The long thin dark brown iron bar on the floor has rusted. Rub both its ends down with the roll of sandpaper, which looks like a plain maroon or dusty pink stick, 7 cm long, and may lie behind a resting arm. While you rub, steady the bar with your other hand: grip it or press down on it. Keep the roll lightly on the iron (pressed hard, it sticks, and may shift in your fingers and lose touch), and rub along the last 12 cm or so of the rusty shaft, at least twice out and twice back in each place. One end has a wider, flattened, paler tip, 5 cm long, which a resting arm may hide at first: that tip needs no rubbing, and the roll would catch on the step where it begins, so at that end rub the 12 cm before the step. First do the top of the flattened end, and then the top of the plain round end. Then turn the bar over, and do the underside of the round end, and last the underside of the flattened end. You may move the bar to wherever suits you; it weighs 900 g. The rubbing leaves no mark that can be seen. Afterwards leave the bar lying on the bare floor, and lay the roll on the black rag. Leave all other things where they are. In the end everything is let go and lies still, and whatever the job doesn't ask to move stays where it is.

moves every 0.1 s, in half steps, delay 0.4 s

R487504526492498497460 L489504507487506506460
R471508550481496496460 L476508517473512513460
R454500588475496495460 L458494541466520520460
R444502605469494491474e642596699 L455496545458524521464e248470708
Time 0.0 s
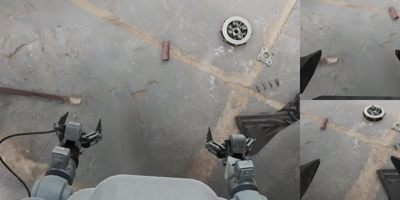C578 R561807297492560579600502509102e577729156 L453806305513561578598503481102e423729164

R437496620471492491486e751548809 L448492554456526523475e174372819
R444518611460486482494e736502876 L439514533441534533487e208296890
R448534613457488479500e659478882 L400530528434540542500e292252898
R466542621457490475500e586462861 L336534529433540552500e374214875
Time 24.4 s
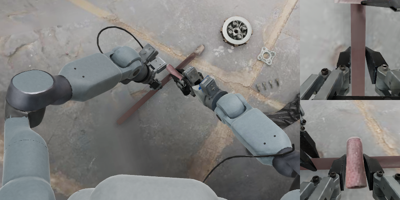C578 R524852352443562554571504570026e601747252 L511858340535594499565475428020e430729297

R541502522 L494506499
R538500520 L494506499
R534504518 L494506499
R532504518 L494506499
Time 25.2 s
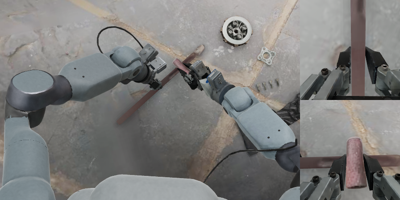C578 R530852357444563554571502570026e602745254 L511858340535594499565475428020e430729297

R537504522 L494506499
R535502520 L494506499
R533502520 L494506499
R532504518 L494506499
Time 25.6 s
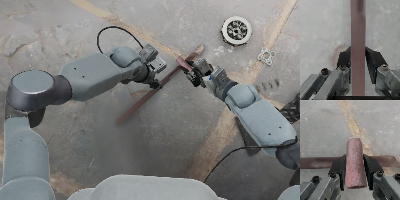C578 R533852360444563554571503570026e601745256 L511858340535594499565475428020e430729297

R530506519 L494506499
R533504520 L494506499
R537502524 L494506499
R539500522 L494506499
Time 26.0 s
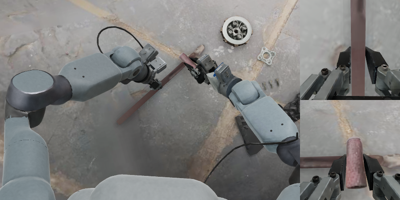C578 R536852363445563554571502570026e601744257 L511858340535594499565475428020e430729297

R532504518 L494506499
R528504519 L494506499
R531502521 L494506499
R535502522 L494506499
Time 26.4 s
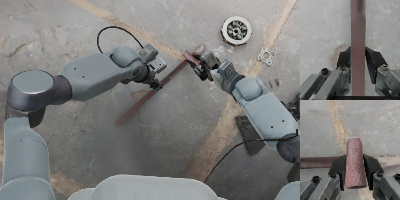C578 R539852366445563555571502570026e600744259 L511858340535594499565475428020e430729297

R532502518 L494506499
R515506508 L494506499
R506508499 L494506499
R499508494 L494506499
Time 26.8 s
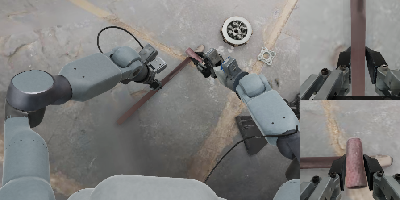C578 R542852368444563554571502570026e599744261 L511858340535594499565475428020e430729297

R497504492 L494506499
R493502489 L494506499
R486502483e502508482 L494506499
R484504480e502510482 L494506499
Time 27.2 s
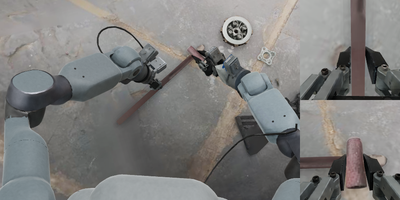C578 R543852369445563555572502570026e598744262 L511858340535594499565475428020e430729297

R481504478 L494506499
R481504478 L494506499
R483508478 L494506499
R484510480 L494506499
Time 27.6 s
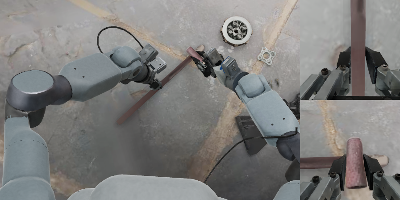C578 R542852368446563556573501569026e599744260 L511858340535594499565475428020e430729297

R483514478 L494506499
R479512472 L494506499
R474512469 L494506499
R474512467 L494506499
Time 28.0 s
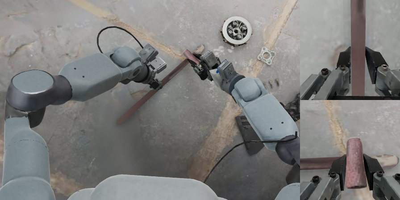C578 R539852366447563556573501568026e600745257 L511858340535594499565475428020e430729297

R476514468 L494506499
R478514466 L494506499
R476514465 L494506499
R476514465 L494506499
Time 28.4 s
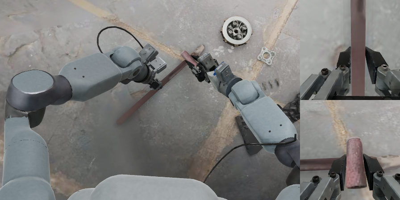C578 R537852364447563557573500568026e600746256 L511858340535594499565475428020e430729297

R476514467 L494506499
R476514465 L494506499
R476514465 L494506499
R478512464 L494506499
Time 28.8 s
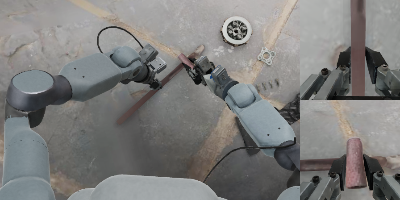C578 R534852362447562557573500568026e600746254 L511858340535594499565475428020e430729297

R478516464 L494506499
R480516466 L494506499
R478514464 L494506499
R473514461 L494506499
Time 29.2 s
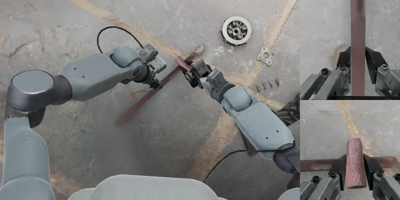C578 R531852359447562557573500568026e600747253 L511858340535594499565475428020e430729297

R476512463 L494506499
R476512465 L494506499
R478510466 L494506499
R480510468 L494506499
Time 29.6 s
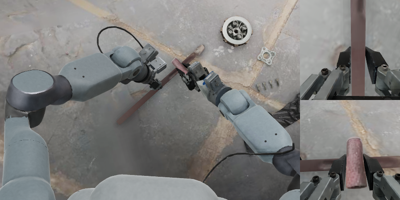C578 R529852357447562557573500568026e601747251 L511858340535594499565475428020e430729297

R482510470 L494506499
R485512472 L494506499
R485512474 L494506499
R487512475 L494506499
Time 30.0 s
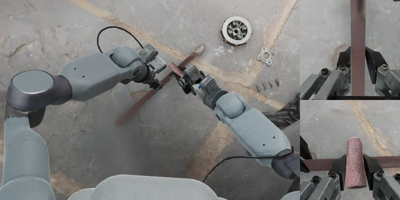C578 R525852353447563557573501568026e601748250 L511858340535594499565475428020e430729297

R487512475 L494506499
R487512475 L494506499
R489512477 L494506499
R492512479 L494506499
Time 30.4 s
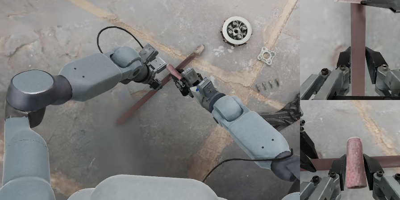C578 R523852352447563557573500568026e601748249 L511858340535594499565475428020e430729297

R492512481 L494506499
R492512481 L494506499
R500500500500500500490 L494506499
L494506499
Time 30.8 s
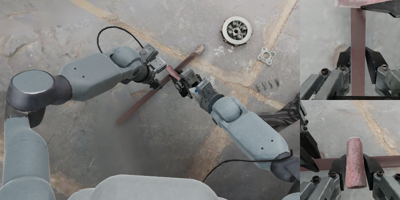C578 R523852351447563557573501568026e602748248 L511858340535594499565475428020e430729297

L494506499
L494506499
L494506499
L494506499
L494506499
L494506499
L494506499
L494506499
L494506499
L494506499
R511484475 L494506499
R521468451 L494506499
R504476411498498502490 L494506499
R477486386 L494506499
R434494379503498506490 L494506499
R407494392507498507490 L494506499
R383492427507498509490e457538455 L494506499
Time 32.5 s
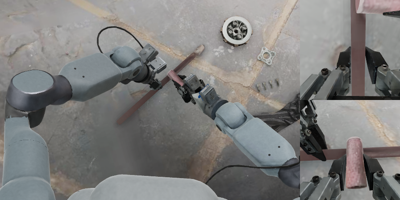C578 R525849343447563556573501568026e606746243 L511858340535594499565475428020e430729297

R376494454505500507490e438546469 L494506499
R397494494 L494506499
R419498515 L494506499
R462510520 L494506499
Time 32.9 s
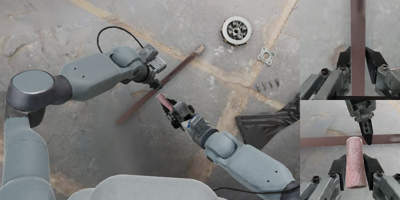C578 R509849319443560557571501570026e606748233 L511858340535594499565475428020e430729297

R489514513 L494506499
R509514507 L494506499
R503502506 L494506499
R499496508 L494506499
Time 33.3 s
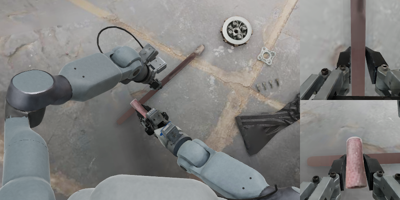C578 R492848318442558558572502569026e596754231 L511858340535594499565475428020e430728297

R499496508 L494506499
R501498506 L494506499
R503498506 L494506499
R503498506 L494506499
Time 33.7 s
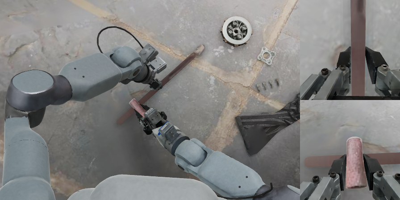C578 R492851319443558558572502569026e594755232 L511858340535594499565475428020e430728297

R501496506 L494506499
R501496506 L494506499
R502498504 L494506499
R502498504 L494506499
R502498504 L494506499
R500498504 L494506499
R500498504 L494506499
R502498504 L494506499
R502498504 L494506499
R500498504 L494506499
R500498504 L494506499
R502498504 L494506499
R502498504 L494506499
R500498504 L494506499
R500498504 L494506499
R502498504 L494506499
R502498504 L494506499
R502498504 L494506499
R498504502 L494506499
R496514500 L494506499
R489516493 L494506499
R486514487 L494506499
R484512484 L494506499
R483512478 L494506499
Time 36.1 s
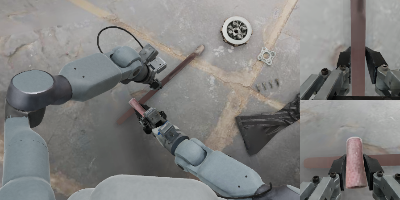C578 R491851319443557559572502569026e594756232 L511858340535594499565475428020e430728297

R479508472 L494506499
R474506467 L494506499
R471504461494498501490 L494506499
R474506465 L494506499
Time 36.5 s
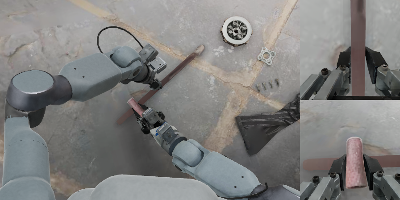C578 R490852320444557560573500568026e592757231 L511858340535594499565475428020e430728297

R479504472 L494506499
R481504474 L494506499
R481506474 L494506499
R484506480 L494506499
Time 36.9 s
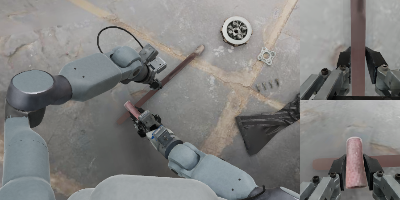C578 R487852316444557559573501568026e591757230 L511858340535594499565475428020e430728297

R484508480 L494506499
R486508480 L494506499
R481508474 L494506499
R478508470 L494506499
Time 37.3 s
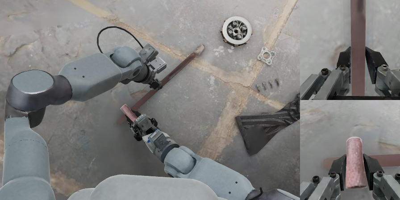C578 R483852313443557559573502568026e589758229 L511858340535594499565475428020e430728297

R480510470 L494506499
R481512472 L494506499
R478510468 L494506499
R476508465 L494506499
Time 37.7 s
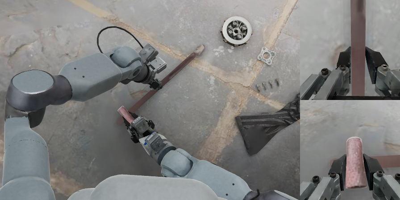C578 R481852312444557560573502568026e588759229 L511858340535594499565475428020e430728297

R476506463 L494506499
R471512455e484506482 L494506499
R471510461 L494506499
R496514486 L494506499
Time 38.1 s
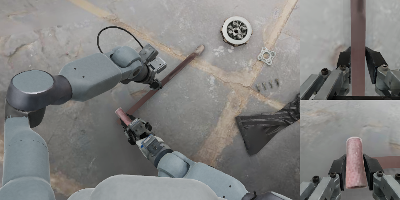C578 R479852310444557560574501568026e586759228 L511858340535594499565475428020e430728297

R513510507 L494506499
R517510512 L494506499
R522506518 L494506499
R527504521 L494506499
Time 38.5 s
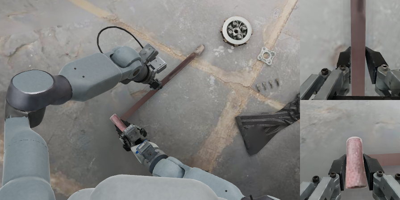C578 R475853305443557559573502569026e584760226 L511858340535594499565475428020e430728297

R533504526 L494506499
R537506528 L494506499
R535506526 L494506499
R537508526 L494506499
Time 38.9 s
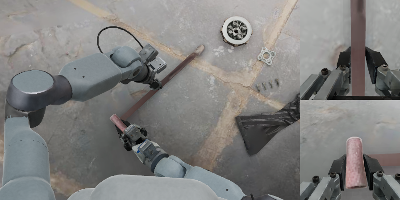C578 R475853305441557557572504570026e585760226 L511858340535594499565475428020e430728297

R537508528 L494506499
R537508526 L494506499
R537510524 L494506499
R535512526 L494506499
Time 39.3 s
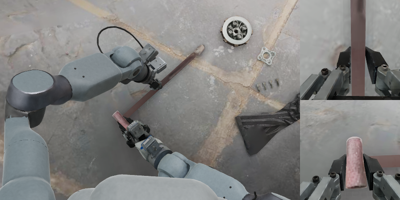C578 R478852308441557557572504570026e587759227 L511858340535594499565475428020e430728297

R531510521 L494506499
R533508522 L494506499
R537508526 L494506499
R537510526 L494506499
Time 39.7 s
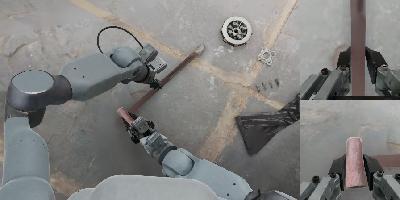C578 R481852311442557558572503570026e588758229 L511858340535594499565475428020e430728297

R533512520 L494506499
R535512522 L494506499
R539512526 L494506499
R541512525499504494490 L494506499
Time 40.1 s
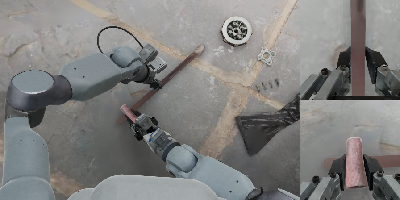C578 R484852314441557558572503570026e590758230 L511858340535594499565475428020e430728297

R539510524 L494506499
R541510523 L494506499
R541510525 L494506499
R541510523 L494506499
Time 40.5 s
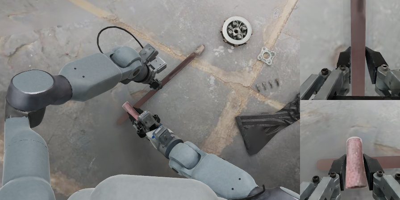C578 R486852316441557557571504570026e591757231 L511858340535594499565475428020e430728297

R539508526 L494506499
R535512522 L494506499
R533512520 L494506499
R537510524 L494506499
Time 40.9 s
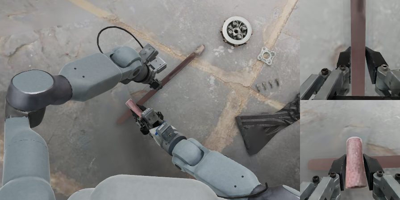C578 R489852319442557557572503570026e592757232 L511858340535594499565475428020e430728297

R542506529 L494506499
R543506527 L494506499
R537510520 L494506499
R530510517 L494506499
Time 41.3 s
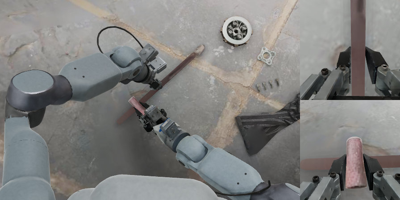C578 R491852321441557557571504570026e593756233 L511858340535594499565475428020e430728297

R519510510 L494506499
R513510505 L494506499
R508510499 L494506499
R508506497 L494506499
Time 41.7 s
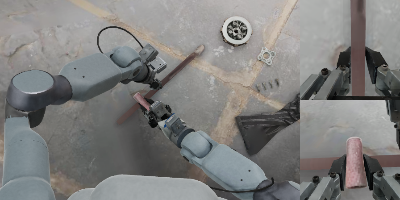C578 R495852325442557557572503570026e594755234 L511858340535594499565475428020e430728297

R503504494 L494506499
R497504488 L494506499
R490506483e492506483 L494506499
R485510478e488508483 L494506499
